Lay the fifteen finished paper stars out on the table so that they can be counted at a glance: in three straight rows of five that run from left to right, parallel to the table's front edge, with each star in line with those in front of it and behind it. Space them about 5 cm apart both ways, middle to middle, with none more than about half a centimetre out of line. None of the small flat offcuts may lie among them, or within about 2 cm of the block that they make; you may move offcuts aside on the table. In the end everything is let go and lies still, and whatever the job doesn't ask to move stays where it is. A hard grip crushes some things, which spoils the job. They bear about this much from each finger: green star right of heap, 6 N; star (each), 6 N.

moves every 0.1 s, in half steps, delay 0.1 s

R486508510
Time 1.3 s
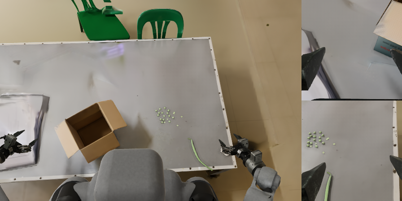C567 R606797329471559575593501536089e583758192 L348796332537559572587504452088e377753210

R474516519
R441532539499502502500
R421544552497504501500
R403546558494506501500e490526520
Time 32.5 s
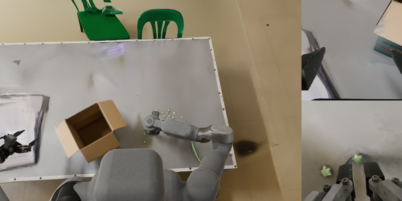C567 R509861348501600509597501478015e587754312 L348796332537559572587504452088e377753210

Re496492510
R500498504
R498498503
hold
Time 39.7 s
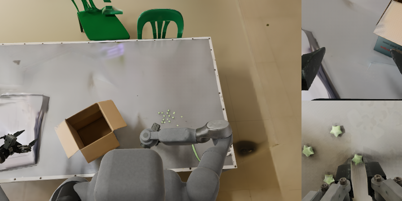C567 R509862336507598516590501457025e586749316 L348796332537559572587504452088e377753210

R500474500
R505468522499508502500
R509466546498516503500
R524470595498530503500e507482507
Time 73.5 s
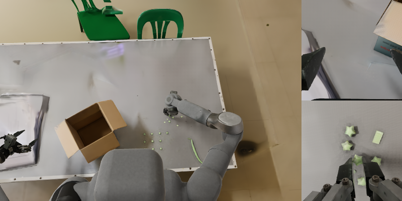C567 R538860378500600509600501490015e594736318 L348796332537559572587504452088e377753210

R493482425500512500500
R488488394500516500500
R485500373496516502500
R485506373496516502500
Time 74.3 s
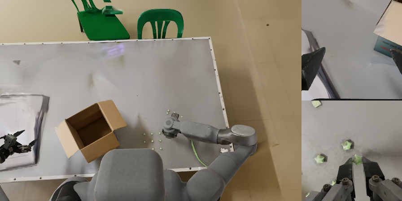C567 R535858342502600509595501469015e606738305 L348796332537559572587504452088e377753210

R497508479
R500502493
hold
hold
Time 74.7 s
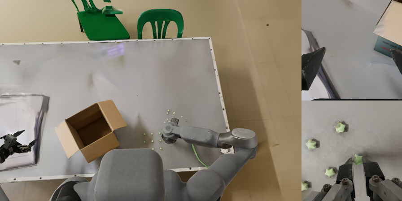C567 R534860337502600508594501467015e607741303 L348796332537559572587504452088e377753210

R502508501
R502514501
R503514499
R499512497
R498508499
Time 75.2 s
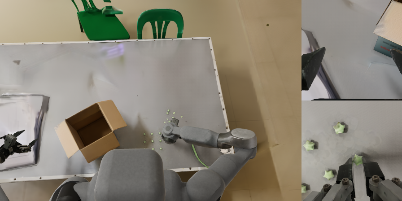C567 R534861337502600509594501467015e607741302 L348796332537559572587504452088e377753210

R500504500
hold
hold
R500502500498500499513
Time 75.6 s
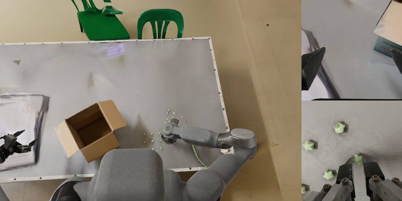C567 R534862337502600509594501467015e607742303 L348796332537559572587504452088e377753210

R500502500498500499513
R500488500500500500510
R503474499
R501466522500504500500
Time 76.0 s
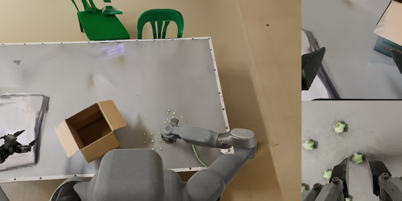C567 R534861337502600508594501467027e607741303 L348796332537559572587504452088e377753210

R499464547500508500500
R500470594502512501500
R501478628503518499500
R504486646503522499500e456524534
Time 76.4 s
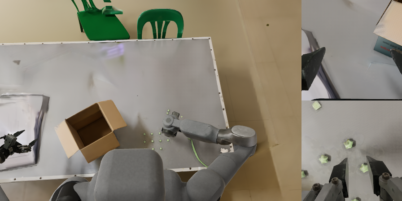C567 R534855348502600507592501461028e605740306 L348796332537559572587504452088e377753210

R501492642503520499500e448534531
R502502626502520501500
R501506616500518500500
R503506586500514500500
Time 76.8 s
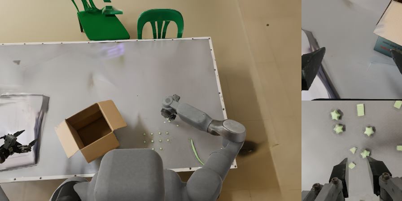C567 R535855374504600507586501449028e595744312 L348796332537559572587504452088e377753210

R499506558502510501500e464522513
R499506525e481520500
R496506502
hold
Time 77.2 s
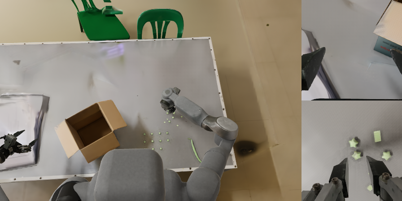C567 R535856384504600508583501445028e589747316 L348796332537559572587504452088e377753210

hold
hold
R500514500
R500526500
R499530497498500499495
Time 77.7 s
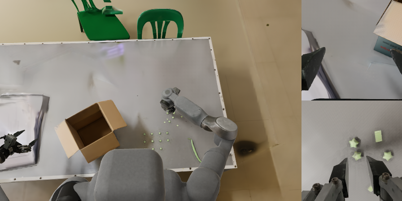C567 R535858384504600508583502444028e588748316 L348796332537559572587504452088e377753210

R499526497498500499495
R500518500500500500495
R501512498500500500495
R501508498500498500495e498512492
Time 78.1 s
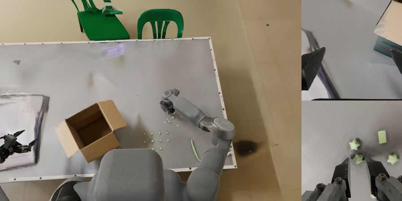C567 R535862384504600507583501444022e586749316 L348796332537559572587504452088e377753210

R499506497500498500495e497512493
R499504497499502502495
R500502500500500500495
hold
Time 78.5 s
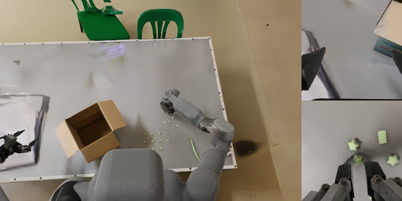C567 R535862384504600507583501445016e586751315 L348796332537559572587504452088e377753210

hold
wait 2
R500488500
R500474500
R500470481
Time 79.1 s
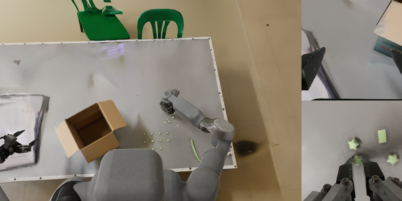C567 R535861383504600507584501445015e587750315 L348796332537559572587504452088e377753210

R502472463
R500482417
R500488382500496500500
R500496363499494502500
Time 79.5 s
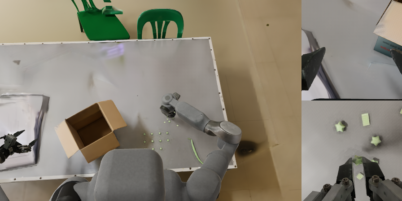C567 R535856370504600508584501445015e596749308 L348796332537559572587504452088e377753210

R498500362e556510433
R498504362498496499500e548512434
R495506360497496501500
R496508370499494502500
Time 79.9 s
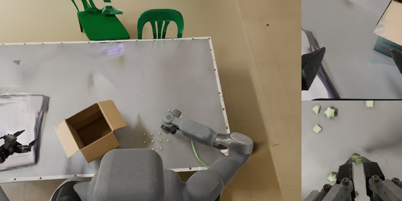C567 R535857343504600508585501447015e606750297 L348796332537559572587504452088e377753210

R501512378
R499512410
R499514441
R500506477
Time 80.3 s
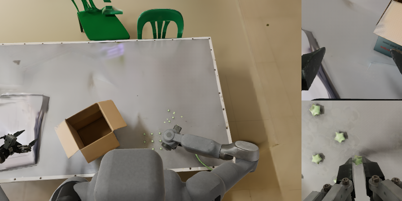C567 R534859326503600508586501449015e610750290 L348796332537559572587504452088e377753210

R502502489
hold
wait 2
R502506501
R502514501
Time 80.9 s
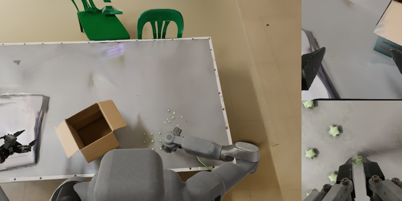C567 R534860325503600508586501449015e611750289 L348796332537559572587504452088e377753210

R503516499
R498512499
R498506499
hold
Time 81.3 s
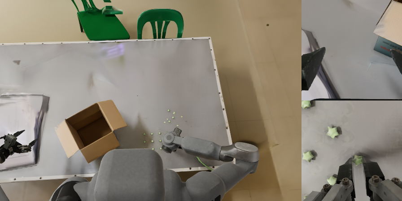C567 R535862325503600508586501449015e610751289 L348796332537559572587504452088e377753210

hold
hold
R500500500498498499514
R500500500498498499514
R499486502500500500510
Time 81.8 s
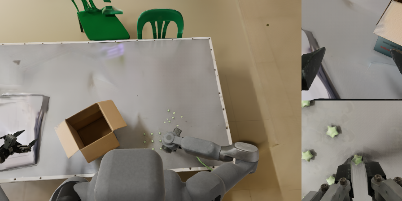C567 R535862325504600508586501449025e610751289 L348796332537559572587504452088e377753210

R500474500
R501468524
R502468550
R505472602502498501500
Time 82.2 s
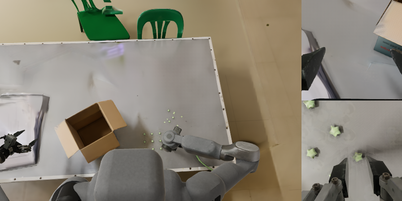C567 R535857328504600507586500449028e610750292 L348796332537559572587504452088e377753210

R505478635
R511482657504498498500
R508486653
R507490652503500499500
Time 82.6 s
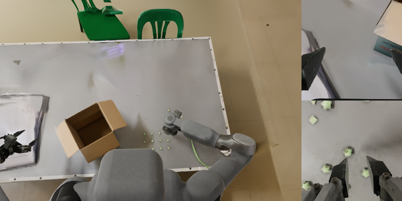C567 R536855350503600507588500452028e605748299 L348796332537559572587504452088e377753210

R508494653502500501500
R508498642502500501500
R508500632503500499500
R504504592
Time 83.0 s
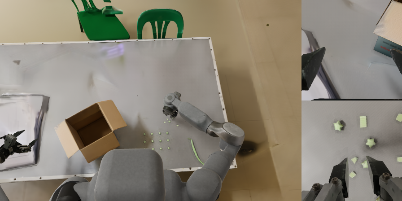C567 R537855378503600507589501454028e594749310 L348796332537559572587504452088e377753210

R504506561e462508523
R504504528
R499500509
hold
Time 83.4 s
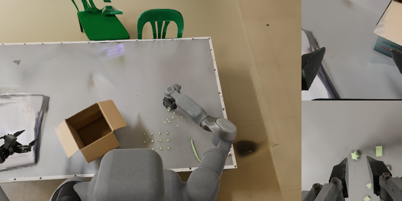C567 R538856389503600508588501453028e587749315 L348796332537559572587504452088e377753210

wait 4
R497514501
R498526499
R501530498498498499495
R502526497498498499495
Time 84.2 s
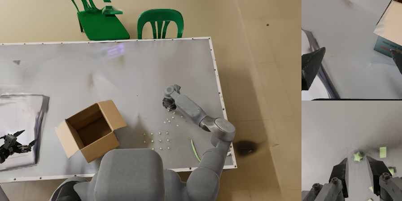C567 R537860389503600508589501454027e586750315 L348796332537559572587504452088e377753210

R501518498500500500495
R502512497500500500495
R504508498500500500495
R503506499500500500495
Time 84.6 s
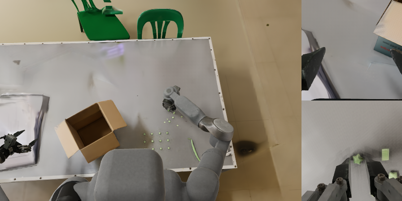C567 R537862389502600508589502454020e585751315 L348796332537559572587504452088e377753210

R503504499498500499495
R501504498499500497495
hold
hold
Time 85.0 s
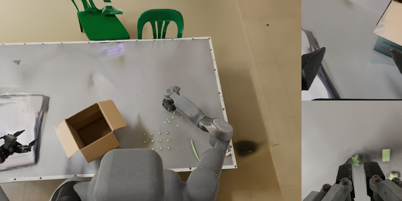C567 R537862389503600508589501454015e585752315 L348796332537559572587504452088e377753210

hold
hold
R503486499
R501474498
R504470486
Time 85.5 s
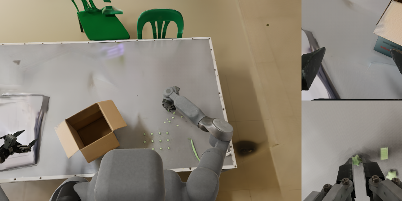C567 R538861388504600507589500454015e586751315 L348796332537559572587504452088e377753210

R509472470501498503500
R518482433501494503500
R524490404500492500500
R526500387500490500500
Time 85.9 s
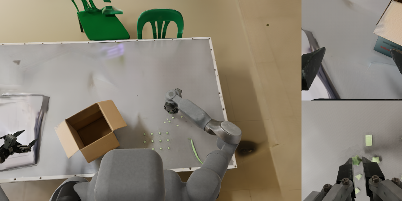C567 R540856379503600508590501456015e594749310 L348796332537559572587504452088e377753210

R522504384499490502500
R523510392497492501500
R520512399500492500500e546502437
R512514427e531506451
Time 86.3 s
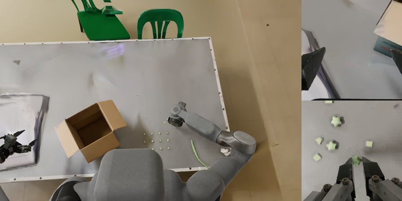C567 R546858356503600509593500463015e607747298 L348796332537559572587504452088e377753210

R506516449
R502506485
R502502497
hold
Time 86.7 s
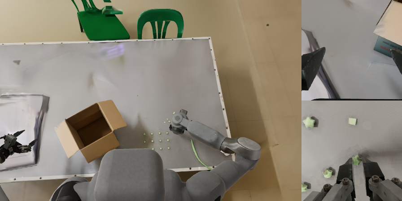C567 R546860350503600508593501463015e610748293 L348796332537559572587504452088e377753210

hold
R499506502
R500514500
R500514500
R499512497
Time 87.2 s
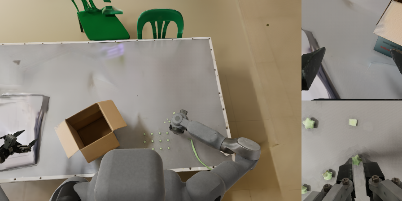C567 R546861350502600509593501463015e610748292 L348796332537559572587504452088e377753210

R500506500
R500504500
hold
hold
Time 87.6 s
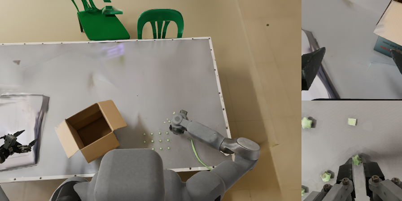C567 R547862350502600509593501463015e610749292 L348796332537559572587504452088e377753210

hold
R498502499499498502514
R498500499500498500514
R503488499498500499510
R502474501
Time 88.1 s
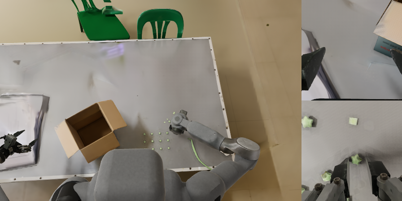C567 R546862350502600508593501464026e610748293 L348796332537559572587504452088e377753210

R496460533502496501500
R495454561502494501500
R493466606502490501500
R489482639503486499500
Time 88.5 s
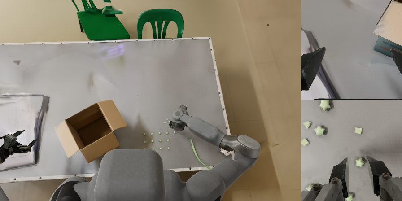C567 R546856356502600507594500467028e608747296 L348796332537559572587504452088e377753210

R490498614503490499500
R493508576502494501500
R501510533
R503504511
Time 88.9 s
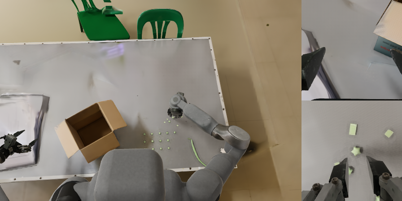C567 R544856375501600508596501474028e600748306 L348796332537559572587504452088e377753210

hold
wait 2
R499512502
R499526502
R500530496500500500495
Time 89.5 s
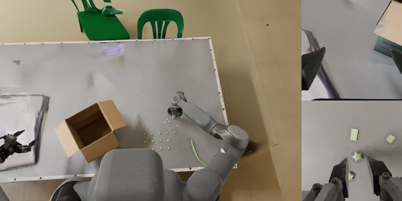C567 R544857377501600509597501474028e599748306 L348796332537559572587504452088e377753210

R500526493500500500495
R499516497500500500495e496492510
R501510498500500500495e497486512
R503504502501500498495
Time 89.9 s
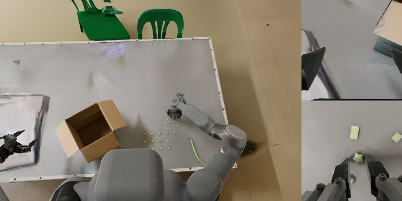C567 R544862376501600509597501474022e598749307 L348796332537559572587504452088e377753210

R503502502500500500495
R502502501500500500495
R499500502500500500495
Re498490511
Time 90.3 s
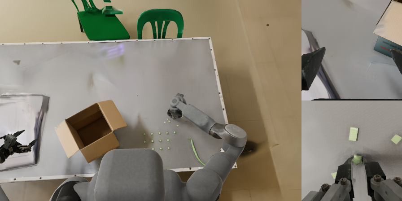C567 R544862376501600509597501474016e598748308 L348796332537559572587504452088e377753210

Re499488509
hold
hold
R500488500
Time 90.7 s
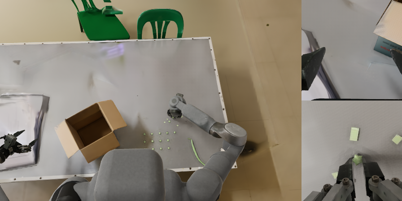C567 R544862376501600509597501475015e598746308 L348796332537559572587504452088e377753210

R500474500
R502470485
R503470469
R504482429500496500500
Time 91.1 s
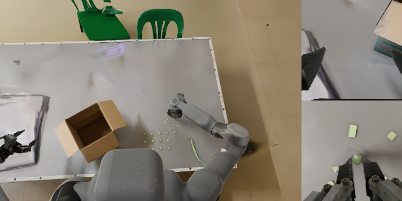C567 R545858374501600509597501474015e601745307 L348796332537559572587504452088e377753210

R505490402500492500500
R505502383497492501500
R507506379497492501500
R504510387497494501500
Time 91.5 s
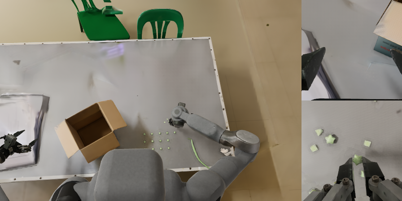C567 R546856354501600510598501478015e610743297 L348796332537559572587504452088e377753210

R503514393497494501500
R501516423e519506462
R502516444e511510471
R500508474
